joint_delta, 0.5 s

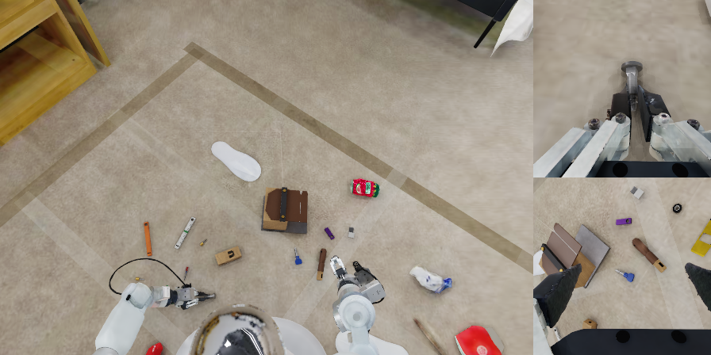R joints -95 70 42 136 96 -18 65, 321 -312 283, 56 -9 -82, -75 -48 -46, 95. L joints 62 -54 -4 -62 2 -27 55, 264 176 10, 8 -77 -63, -99 -11 0, 9. Camera 80 -30 1531, 43 -2 -90, -1 -100 2

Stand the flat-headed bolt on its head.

L541547480366500585497491
